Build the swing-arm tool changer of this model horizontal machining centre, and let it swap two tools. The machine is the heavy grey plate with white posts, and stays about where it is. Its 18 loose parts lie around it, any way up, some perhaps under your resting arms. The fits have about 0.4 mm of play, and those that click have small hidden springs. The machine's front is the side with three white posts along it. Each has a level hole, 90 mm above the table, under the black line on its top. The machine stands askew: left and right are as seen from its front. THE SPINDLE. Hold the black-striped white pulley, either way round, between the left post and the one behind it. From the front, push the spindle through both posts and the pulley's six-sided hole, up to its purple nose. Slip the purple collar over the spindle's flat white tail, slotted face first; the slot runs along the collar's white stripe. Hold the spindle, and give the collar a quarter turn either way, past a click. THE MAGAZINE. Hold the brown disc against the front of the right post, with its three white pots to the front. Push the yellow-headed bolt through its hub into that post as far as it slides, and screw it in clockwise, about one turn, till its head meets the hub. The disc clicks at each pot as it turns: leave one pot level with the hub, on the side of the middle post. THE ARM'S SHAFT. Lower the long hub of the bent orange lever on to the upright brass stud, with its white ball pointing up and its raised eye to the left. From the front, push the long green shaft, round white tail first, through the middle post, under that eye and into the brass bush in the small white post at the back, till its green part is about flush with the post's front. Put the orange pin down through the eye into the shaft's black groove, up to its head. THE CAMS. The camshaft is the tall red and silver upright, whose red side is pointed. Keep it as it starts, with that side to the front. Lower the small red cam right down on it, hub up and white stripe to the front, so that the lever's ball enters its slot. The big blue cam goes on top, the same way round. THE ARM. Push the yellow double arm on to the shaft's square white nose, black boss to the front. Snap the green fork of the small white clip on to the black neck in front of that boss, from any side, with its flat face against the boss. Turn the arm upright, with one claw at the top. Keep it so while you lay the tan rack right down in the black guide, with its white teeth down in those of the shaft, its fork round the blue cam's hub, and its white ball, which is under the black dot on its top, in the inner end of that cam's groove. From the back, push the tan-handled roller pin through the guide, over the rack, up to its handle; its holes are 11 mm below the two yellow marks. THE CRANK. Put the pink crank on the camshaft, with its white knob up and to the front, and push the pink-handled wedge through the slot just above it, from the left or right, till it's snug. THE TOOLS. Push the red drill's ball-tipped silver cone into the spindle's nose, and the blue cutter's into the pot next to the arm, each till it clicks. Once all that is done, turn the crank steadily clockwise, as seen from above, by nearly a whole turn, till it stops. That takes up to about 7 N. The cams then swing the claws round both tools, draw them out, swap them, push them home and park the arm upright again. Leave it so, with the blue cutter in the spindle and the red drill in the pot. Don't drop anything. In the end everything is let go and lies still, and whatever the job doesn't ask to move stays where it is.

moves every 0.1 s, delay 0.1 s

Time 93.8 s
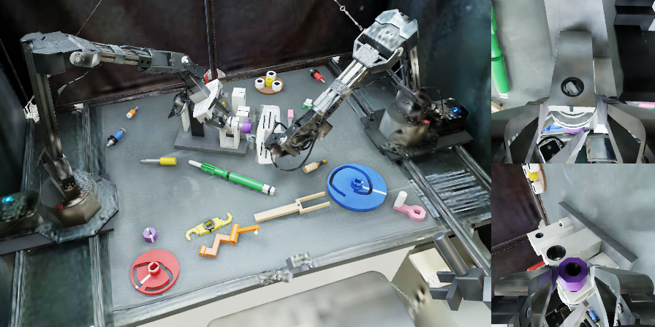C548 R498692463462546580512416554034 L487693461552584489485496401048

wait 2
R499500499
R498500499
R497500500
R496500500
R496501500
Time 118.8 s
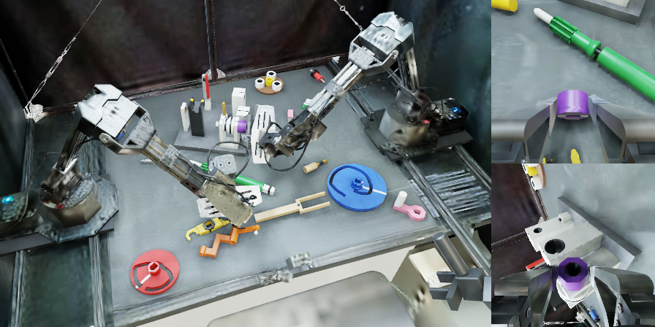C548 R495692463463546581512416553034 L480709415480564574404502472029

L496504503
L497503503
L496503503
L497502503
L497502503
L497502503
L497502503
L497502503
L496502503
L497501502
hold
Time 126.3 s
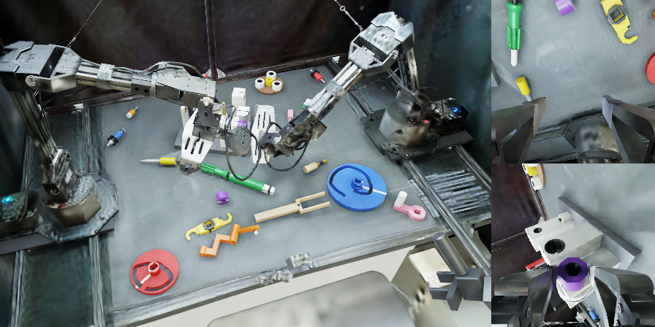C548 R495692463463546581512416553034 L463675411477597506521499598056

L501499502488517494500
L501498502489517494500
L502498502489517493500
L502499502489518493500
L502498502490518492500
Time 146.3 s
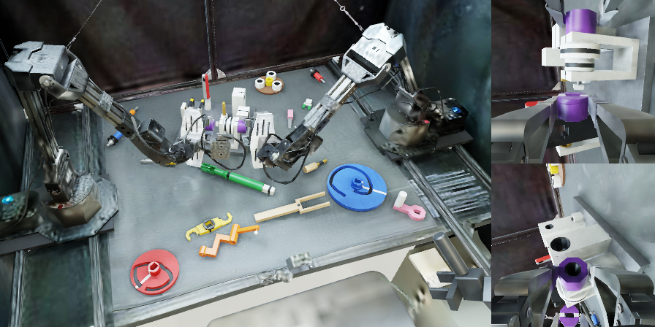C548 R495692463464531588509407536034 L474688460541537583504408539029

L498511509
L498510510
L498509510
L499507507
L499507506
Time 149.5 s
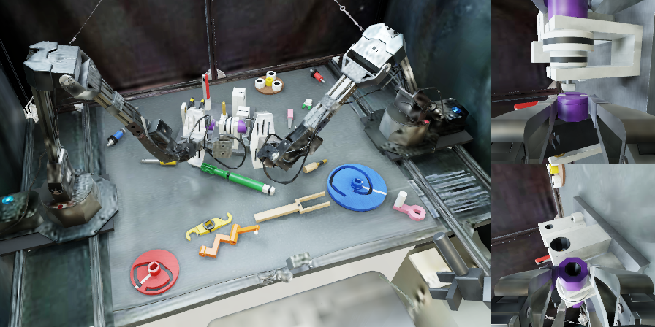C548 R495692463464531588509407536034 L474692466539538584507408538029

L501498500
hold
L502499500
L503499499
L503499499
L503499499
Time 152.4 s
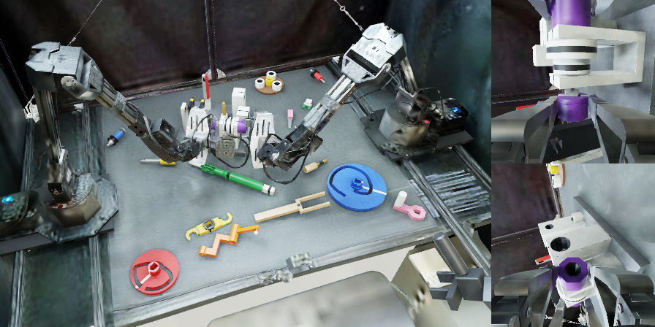C548 R495692463464531588509407536034 L476692465539537584506408538029

R501500500 L499500500
R502500500 L498500499
hold
L500499498
L501498497
L500498497
L500498497
R502499501 L501498498
L501498498
L501498498
L501499498
L501498498
L501498498
L501499498
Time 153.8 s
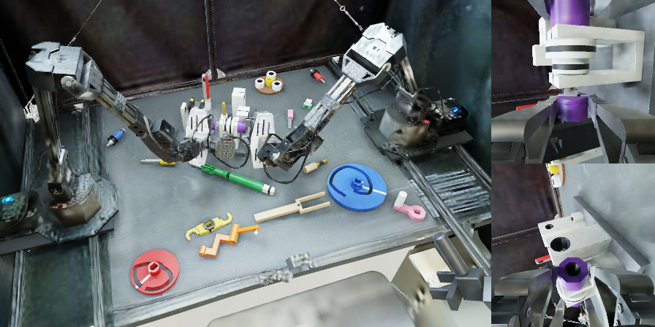C548 R495692463464531588509407537034 L476692465538538584507408538029

L501499498
L501498498
L500498498
L500498498
L500499498
L500499498
L500499498
L500498498
L500499498
L501498498
hold
L500498499
L500498499
L500498499
hold
hold
hold
L500500500
R500501500 L501500500
hold
L502501500
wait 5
R500501500500500499506 L502501499501500500506
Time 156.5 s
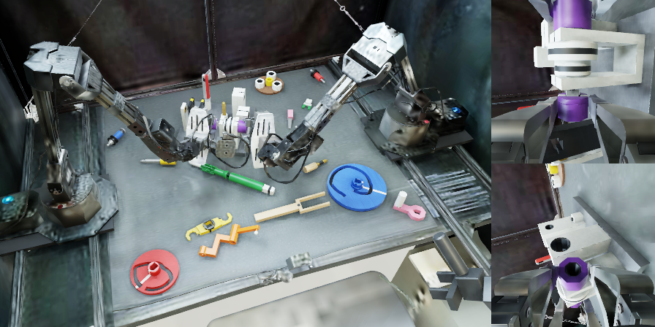C548 R496692463464532588509407537034 L476691465539538584506408538029

L502500499
L503501499
L503501499
L503501499
L502500499
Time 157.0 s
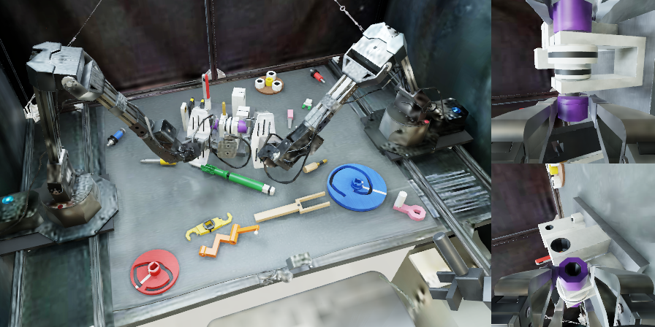C548 R496692463464532588509407537034 L477691465539537584506408538030

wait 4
L502501499
L502501499
L503501499
hold
hold
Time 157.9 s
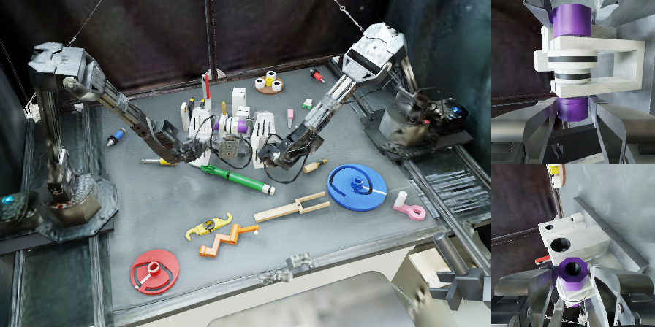C548 R496692463464532588508407537034 L478691465539537584506408538030

hold
hold
R500500501 L501500500
L501501499
L501500500
L502500500
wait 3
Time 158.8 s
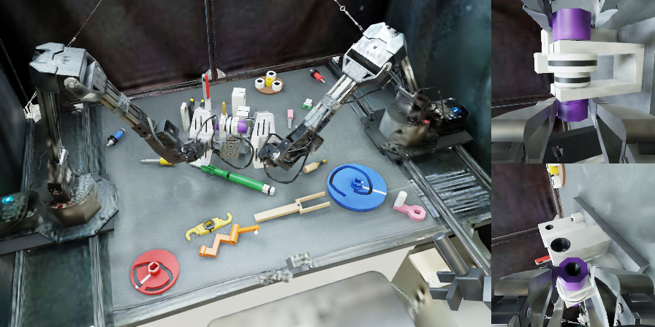C548 R496692463464532588508407537034 L479691465539537584506408538030

hold
L502499500
L502499499
L502500499
L502500499
L502499499
L502500499
L502499499
L502500499
L502499499
L502500499
L502499499
L502500499
L502500499
L502500499
L502500499
L502500499
L500500500
hold
hold
hold
R499500500
R499500501
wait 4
R498499500
R497499501
R497499501
R498500501
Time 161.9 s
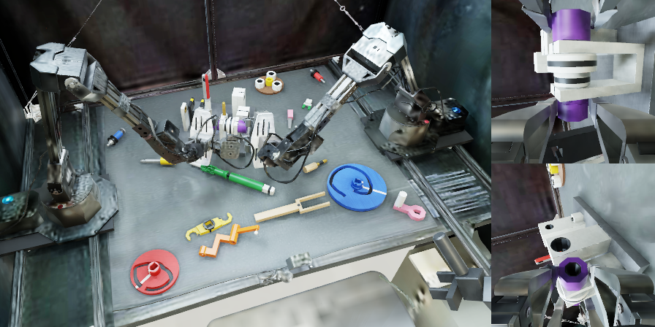C548 R495692463464532588508407537034 L479691465539537585506408538030

R498500500
hold
hold
hold
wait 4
R498500500501500500490 L500500500494500501490
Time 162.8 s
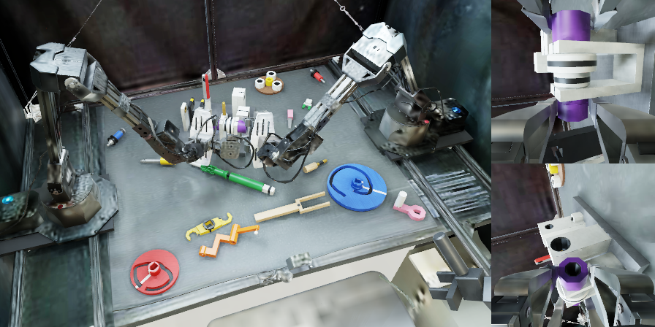C548 R495692463465532588508408537034 L479691465539537585506408538030

R498500501502499500490 L500500500489500501490
R499500501 L500501500485500501490
L500501500484499501490
L500501499483499501490
L500500499483499501490
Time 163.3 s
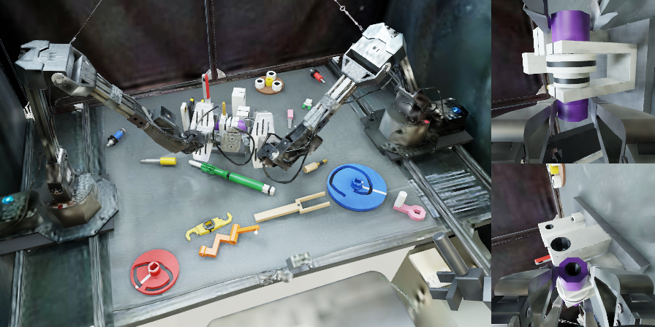C548 R495692463465532588508407537034 L479692465537553576510416553029

L500500500482499500490
L500500499483499500490
L501500499488499499490
L500500500494499498490
L500499500497499498490
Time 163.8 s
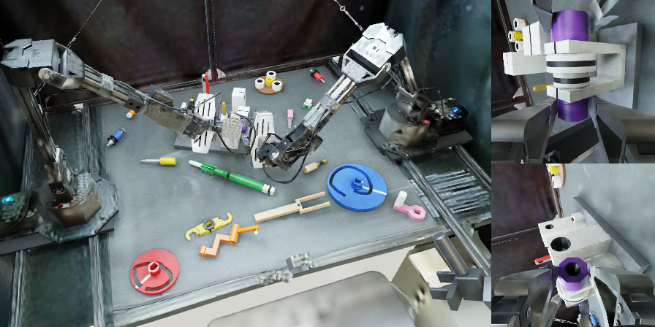C548 R495692463465532588508407537034 L479692464535567566512427568029

L500499501
hold
hold
hold
hold
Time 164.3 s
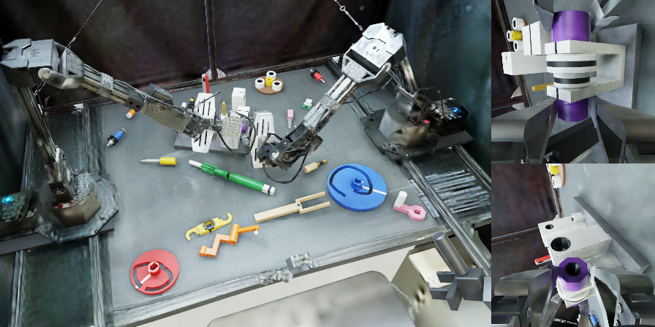C548 R495692463465532588508407537034 L479692464535567565512428568029

R500501501502499500490 L500499500494500500490
R501501501503499500490 L500499500489500500490
R501501501503499500490 L500499500485499500490
L501499499483499500490
L501499499482498500490
L500499500482498499490
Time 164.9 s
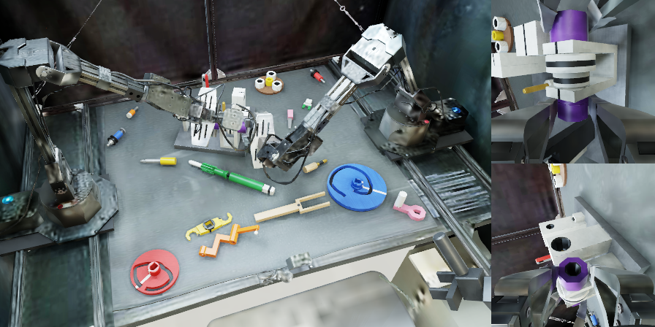C548 R495692463465530588508407535034 L478692464532580551517442580029

L501499499482498499490
L501499500483497499490
L501499500488497499490
L500499501494497499490
L501499501498498499490
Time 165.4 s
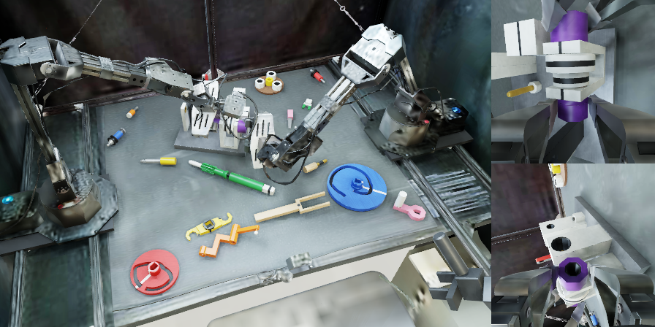C548 R495692463464530589508407535034 L478692464530589536517458589029

L500498502
L501499502
hold
L501498502
L501498502
L500499502
L500499502
L500499502
L500499502
L500499502
L500499502
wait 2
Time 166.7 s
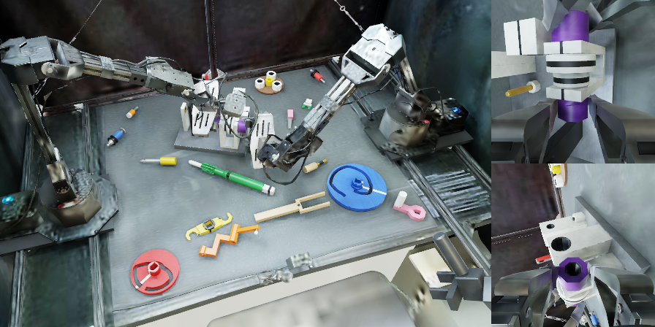C548 R495692463464530589508406534034 L478692464530589535516459590029

hold
R501501500501500500490 L501498500494500499490
R501501499502501500490 L501498500489500500490
L501498500485499501490
L501498499484499501490
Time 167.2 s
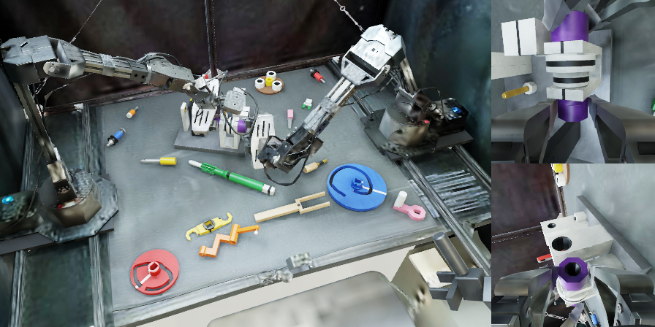C548 R495692463463527589508406532034 L478692464529592526518468593029

L501499499484499502490
L501498500484498502490
L501498500484499502490
L501499499484499501490
L500499500489499501490
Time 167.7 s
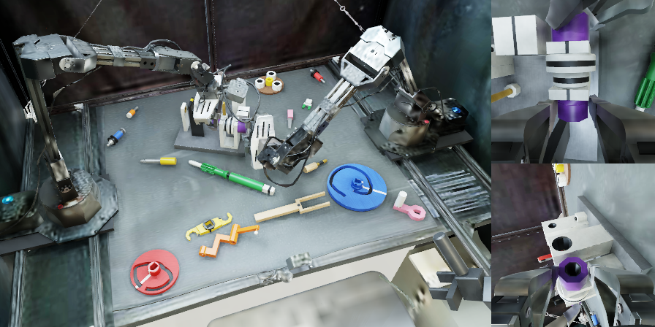C548 R495692463464527589508406532034 L478692463525597503518493598029

L500499500494499500490
hold
hold
hold
hold
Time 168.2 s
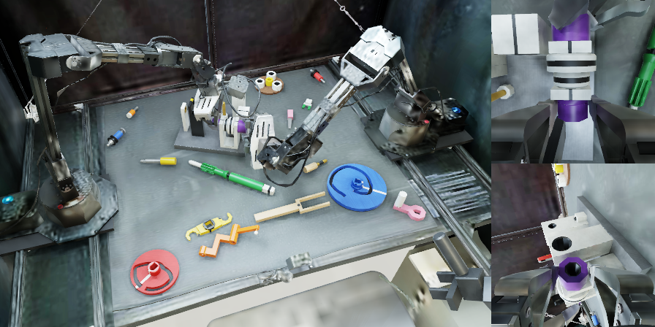C548 R495692463464527589508406532034 L478692463524597500517496598029

R500500500501500500490 L501499500495500501490
R499500500502499499490 L502499499489500501490
L501499499486500502490
L501499499485500502490
L501499499484500502490
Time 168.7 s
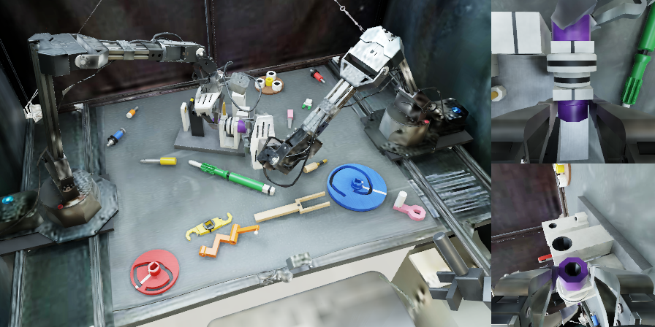C548 R495692463464527590508405531034 L478692463521596483517513598029

L501499500484500502490
L501498499484500502490
L501499499485500502490
L501498499490500501490
L501499499495500500490
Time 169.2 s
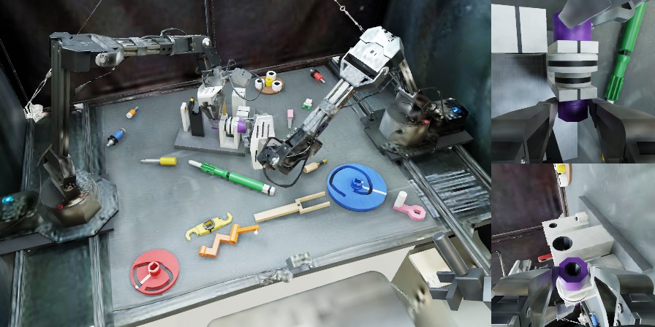C548 R495692463464526590507405531034 L478693463518592465516533593029

hold
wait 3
L499499500
L497499500
L496499501
L496499500
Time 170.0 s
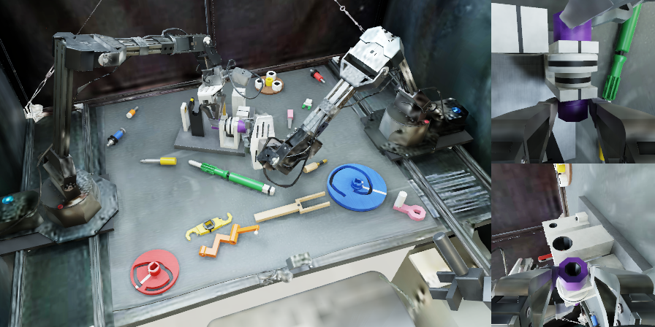C548 R495692463464526590507405531034 L478693463518591463516534593029

L495499500
L493499500
L494499500
L493499501
L493499500
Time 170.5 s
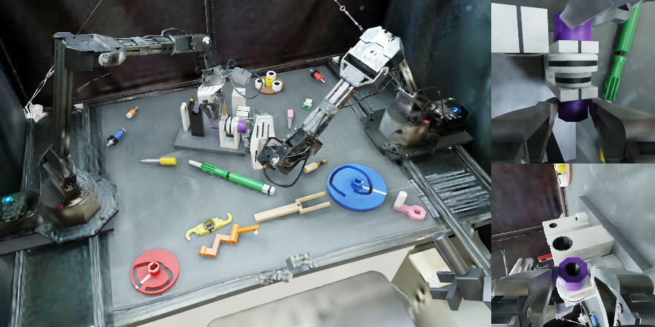C548 R495692463464526590507405531034 L478693463519591463516534593029

L493499500
L493499501
L494499500
L494499500
L494499500
L494499500
L494499500
L494499501
L500500500
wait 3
R501500500
R502500501 L501500500
R501499500500500500514 L501500500500500500514
R501499500500500500512 L501500500500500500512
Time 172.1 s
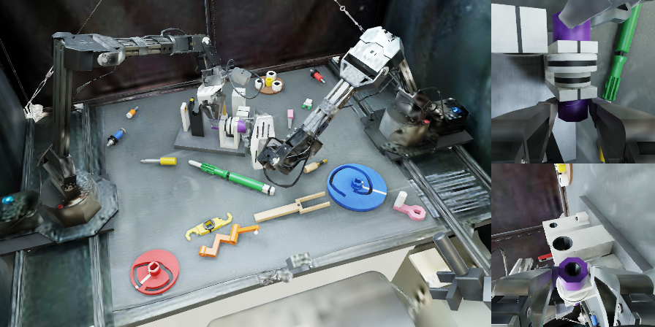C548 R495692463463526589507405530040 L478693463518591464517534593036

R501499500499501500509 L502500500500500499508
L503500500
L503500500
R502499501 L502500500
R502499501 L502500500
hold
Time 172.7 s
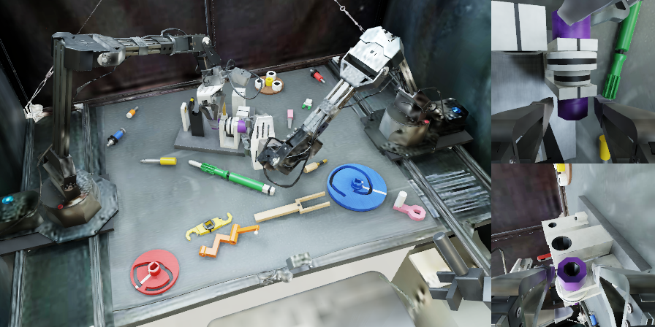C548 R495692463464526589507405531045 L478693463518591464517534593040

hold
hold
R502497496 L501495502
R503496492 L500491503
R504494487 L498486505
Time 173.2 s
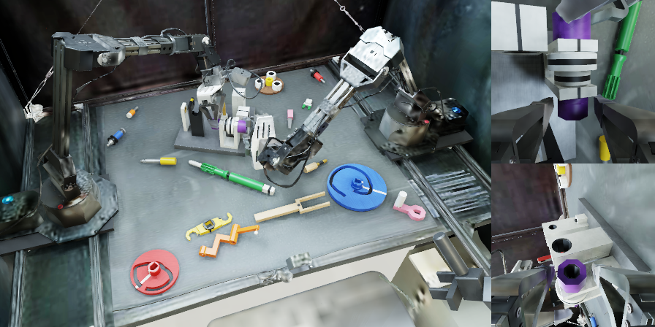C548 R496692463466526590506405530045 L478692463518591463516534593040

R505492481 L498482507
R505490478 L498478508
R504488477 L499475509
R504488478 L499475509
R504488479 L499477507
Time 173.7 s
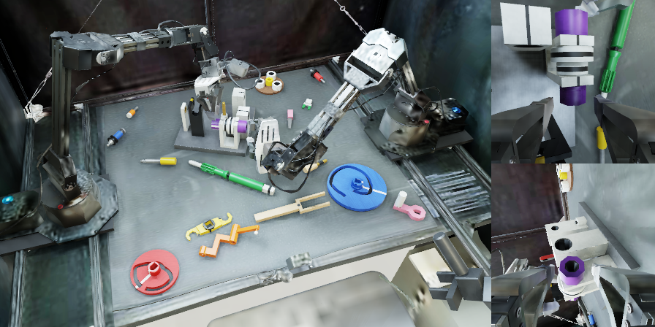C548 R499690457466526590505405529045 L476686466518591462517535592040

R505471494495501504500 L491466500504498500500
R505454509490504505500 L484456493506497502500
R507451520488506506500 L477459486509497503506
R508459527488507505500 L472471480510498504506
R507472525491506503500 L476483480509499504500
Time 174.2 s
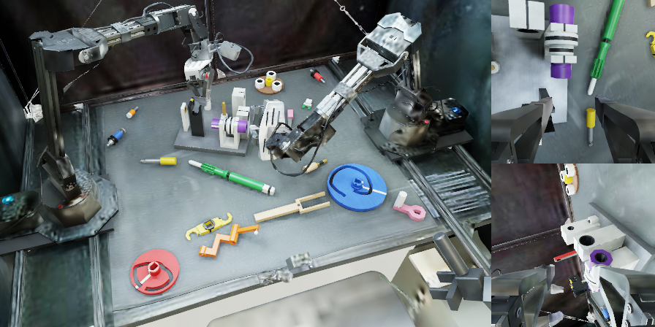C548 R502675460469535589513409540045 L468672464517594471512527596045

R508479524490506504512 L475491477509499504500
R509482526489507505512 L471497476510499505500
R508486523490506504507 L475498480509499504500
R509491526489507505500 L476508481509500503500
R510495529487509506500 L474518481509499503500
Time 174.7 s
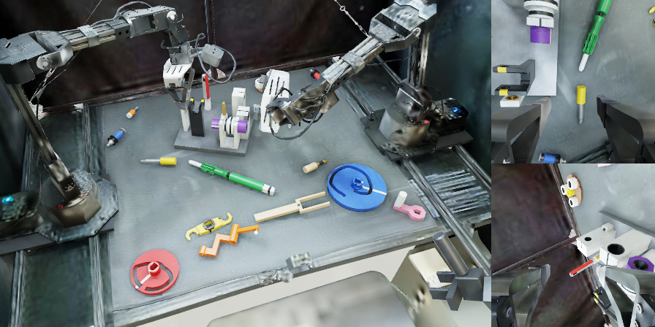C548 R507668472476548585523418552056 L456670455512598486509513599046

R508497524489508506500 L480517485507500503500
R508499526489509507500 L484523488507500503500
R509501527488509508500 L484532488506500503500
R507501523489508507500 L488528491505501502500
R507501525490508507500 L491532492503501501500
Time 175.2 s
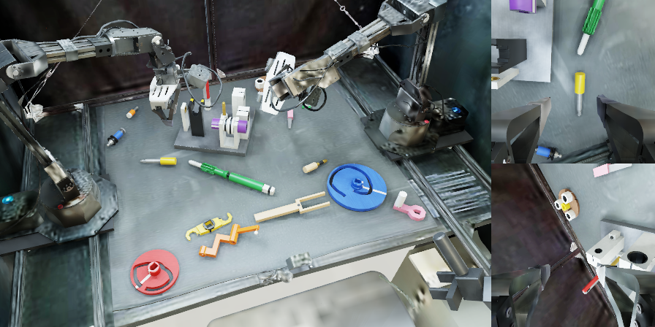C548 R510667483482558579536429560056 L449679451510599495508504600046

R508502524489508508500 L493537494503500501500
R508502523490508508500 L494537494
R508502525490509509500 L494539493502501502500
R508502526489510510500 L493543494
R507502523491509509500 L494539494
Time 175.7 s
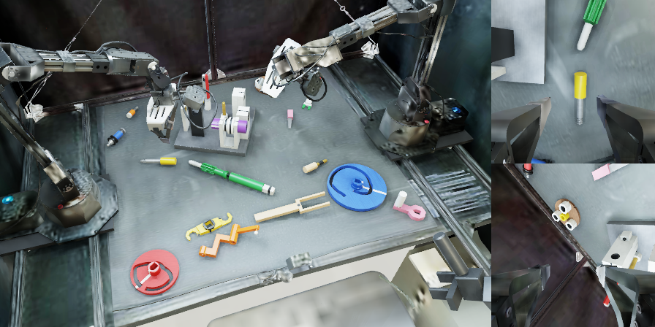C548 R514667494484567572551443565056 L446693449510599499509500600046

R508502527490510510500 L495532495
R509503530489511512500 L497527496
R510503535488513514500 L498521496
R510504536488514515500 L498517497
R509511533489514514500 L498512497
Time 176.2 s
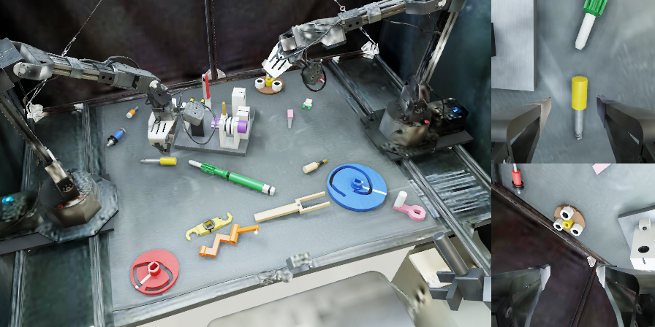C548 R519668508483575564570463562056 L445702449510599500508500600046

R509517532490513514500 L498510497
R506526528491511513500 L498508497
R505531526492510512500 L498508496
R502526518495507509500 L498507497
R502531515496507507500 L499507497
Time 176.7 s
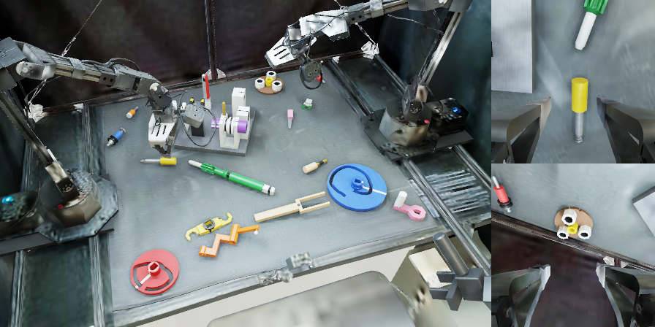C548 R523676520479579558584484552056 L445703449510599500508500600046

R502537513496506506500 L498507497
R502540513496506506500 L498506496
R503539513495505505500 L498506497
R503536510495504504500 L498506497
R503532508496504504500 L498506497
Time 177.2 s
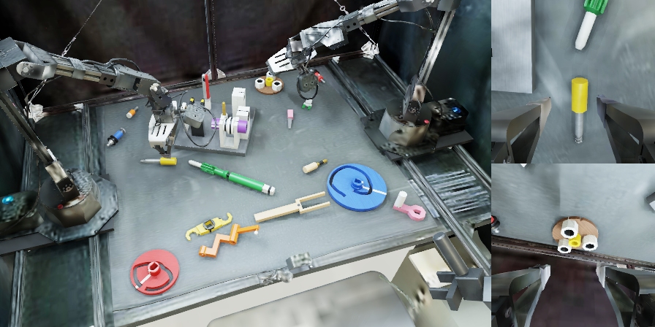C548 R524690526477580556589494546056 L445703449510599500508500600046

R502528505497503503500 L498506497
R502523503497502502500 L498506497
R501520502497502501500 L499504497
R501517502 L500502498
R501516501 L500502499
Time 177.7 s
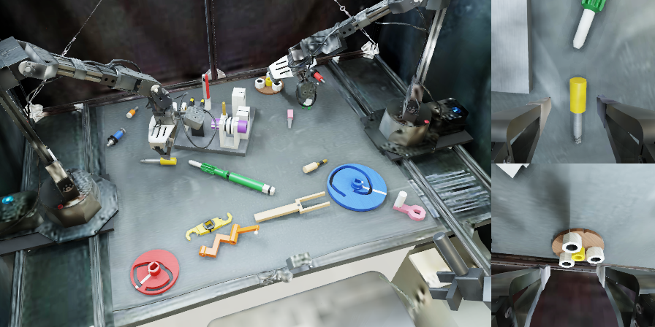C548 R525698527476580554590498544056 L445704448509600499508501600046

R500514500
R500512500
R500511500
R501512500
R501511499
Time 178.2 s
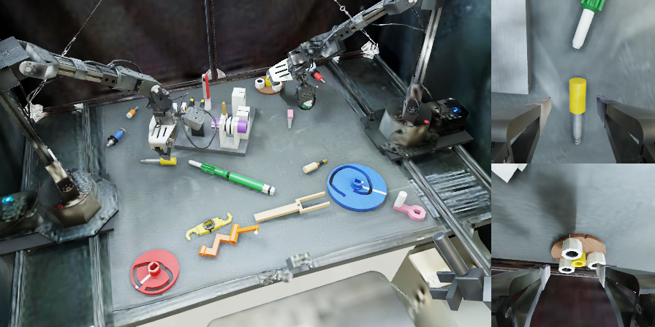C548 R525700528476580554590498544056 L445704448509600498509501600046

R501510499
R500509500
R500508499
R501507499
R501506499
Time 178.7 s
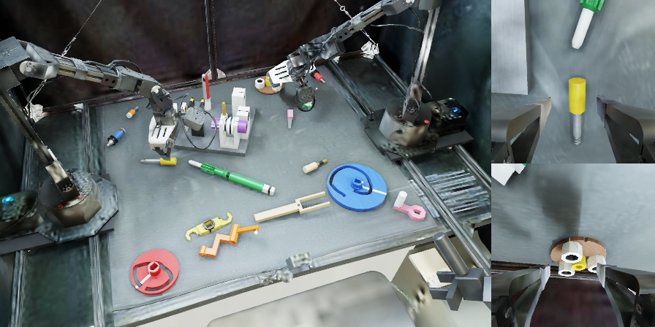C548 R525702528476580554590498544056 L445705448509600499509501600046

R501506499
R500506499
R500506499
R500505500
R500503500
R501503500
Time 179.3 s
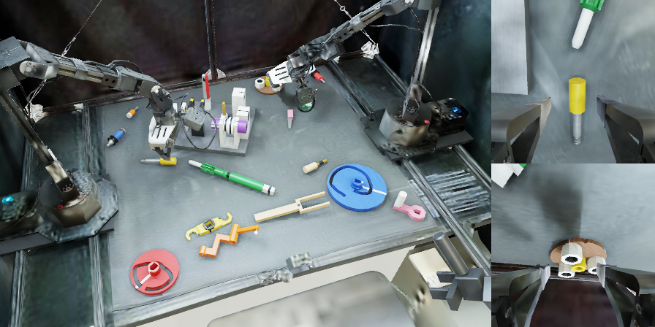C548 R525702528476581554590498543056 L445705448509600499509501600046

R501504499
R501504499
R500503499
R500503499
R501503500
R501504500
R500503499
R500503499
R500503499
R500503499
R501504499
R500503499
R500502500
R500502500
hold
R501502500
R501502500 L500503500501500500500
L501507500
L500512499
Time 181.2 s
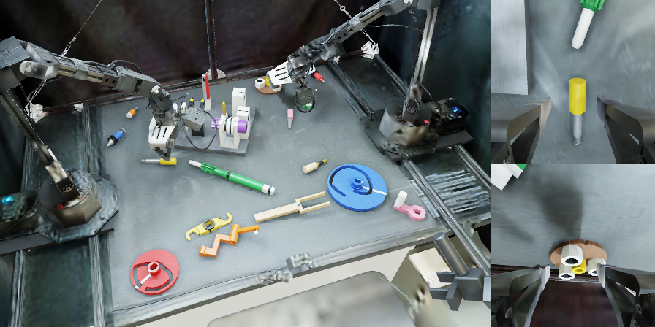C548 R525703528476581554590498543056 L445706448509600499509500600046

L500514499
L500512499
L500511499
L500509499
L500508499
